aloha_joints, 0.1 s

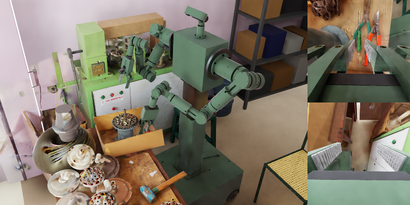R joints 122 -87 71 133 15 -146 -151, 311 -427 199, 27 0 -96, 1 -100 0, 85. L joints -110 -117 152 -77 -8 92 37, 368 -60 67, 7 -28 -96, -96 24 -14, 25. Camera 1213 1297 1374, -46 -68 -56, -83 56 0
[-1.915, -2.050, 2.654, -1.337, -0.144, 1.613, 0.654, 0.30, 2.125, -1.513, 1.247, 2.324, 0.261, -2.553, -2.639, 1.00]

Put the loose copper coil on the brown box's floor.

[-1.908, -2.048, 2.619, -1.444, -0.151, 1.694, 0.614, 0.32, 2.125, -1.513, 1.247, 2.324, 0.261, -2.553, -2.639, 1.00]
